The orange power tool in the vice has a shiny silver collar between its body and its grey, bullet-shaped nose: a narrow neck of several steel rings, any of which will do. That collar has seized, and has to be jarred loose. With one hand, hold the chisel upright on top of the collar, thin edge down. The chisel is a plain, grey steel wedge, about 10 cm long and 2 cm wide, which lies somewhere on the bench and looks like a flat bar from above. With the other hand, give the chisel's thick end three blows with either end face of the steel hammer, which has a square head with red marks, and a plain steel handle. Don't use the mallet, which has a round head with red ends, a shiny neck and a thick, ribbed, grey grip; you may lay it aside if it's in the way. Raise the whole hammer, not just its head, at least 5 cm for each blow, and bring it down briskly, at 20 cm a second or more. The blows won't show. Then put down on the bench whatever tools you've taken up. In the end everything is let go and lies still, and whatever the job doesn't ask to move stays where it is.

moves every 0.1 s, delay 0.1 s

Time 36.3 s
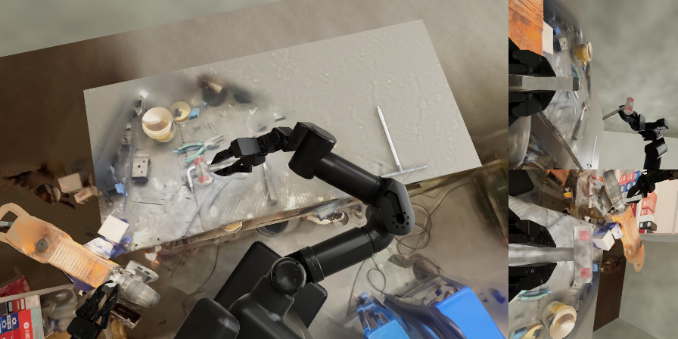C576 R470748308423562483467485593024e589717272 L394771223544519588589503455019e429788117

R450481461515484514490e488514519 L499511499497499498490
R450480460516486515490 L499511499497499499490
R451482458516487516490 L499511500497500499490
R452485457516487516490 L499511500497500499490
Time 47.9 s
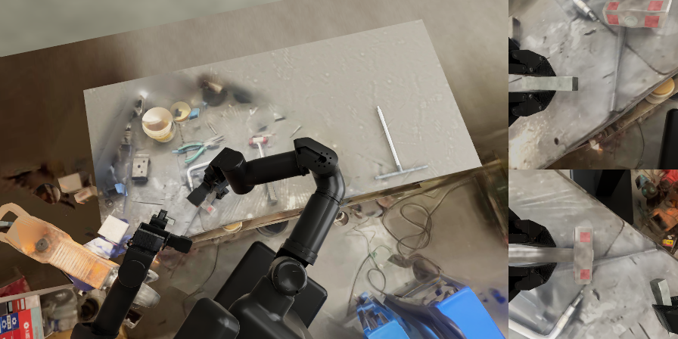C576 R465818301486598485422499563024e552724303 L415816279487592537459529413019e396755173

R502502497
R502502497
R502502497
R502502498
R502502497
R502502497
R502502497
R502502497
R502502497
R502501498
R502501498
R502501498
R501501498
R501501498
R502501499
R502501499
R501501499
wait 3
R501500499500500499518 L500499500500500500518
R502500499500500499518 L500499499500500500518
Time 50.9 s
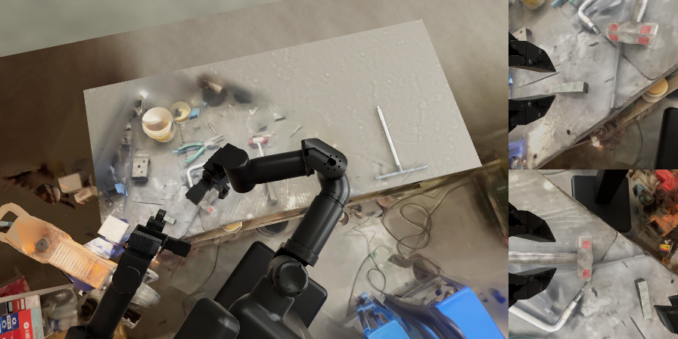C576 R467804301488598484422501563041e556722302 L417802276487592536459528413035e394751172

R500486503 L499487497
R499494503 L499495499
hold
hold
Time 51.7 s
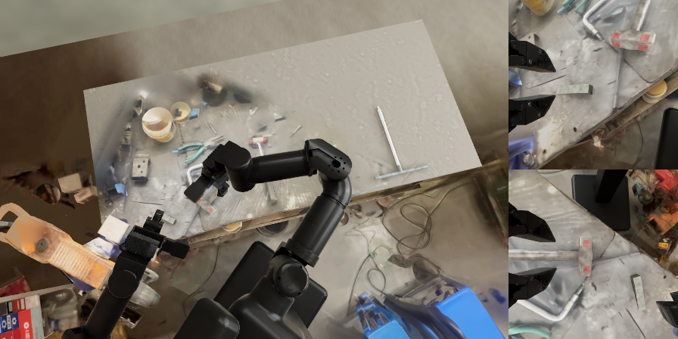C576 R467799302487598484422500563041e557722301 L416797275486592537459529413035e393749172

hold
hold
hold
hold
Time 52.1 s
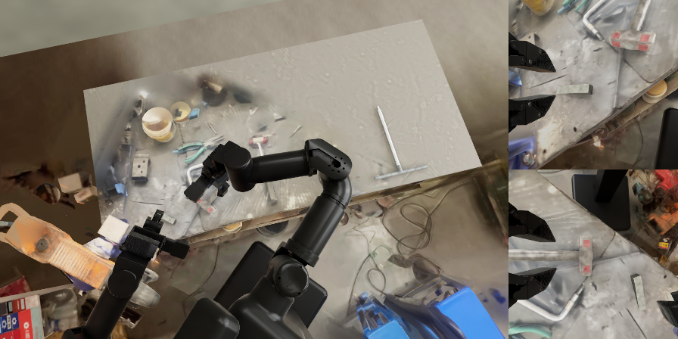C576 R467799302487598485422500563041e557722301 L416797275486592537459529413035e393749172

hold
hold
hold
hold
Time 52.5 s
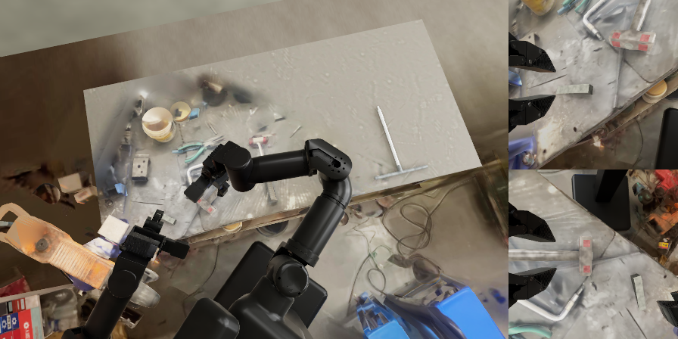C576 R467799302487598485422500563041e557722301 L416797275486592537459529413035e393749172

done
